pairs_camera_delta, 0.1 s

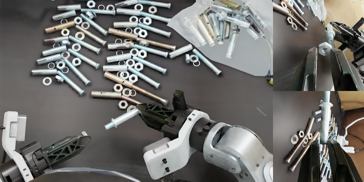R 12 32 693, -75 -28 60, -22 -74 -63, 10. L -85 78 676, 84 -42 35, 35 -6 -93, 15. Camera 759, 0 -31 -95

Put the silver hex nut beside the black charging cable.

R: position x=+0 y=+0 z=+0 rotation rx=+0.1 ry=+0.0 rz=+0.0 grip=-10 | L: position x=-25 y=+0 z=+8 rotation rx=+5.7 ry=-9.1 rz=+4.7 grip=-15
